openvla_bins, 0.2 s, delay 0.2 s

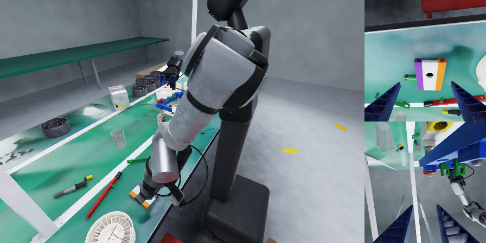R -105 -216 946, -30 76 -58, 94 14 -31, 41. L -120 274 631, -22 69 69, -56 49 -66, 87. Camera 644, 0 -83 -56

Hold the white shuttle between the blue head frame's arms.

128 128 128 128 128 128 104 129 131 126 126 128 128 217
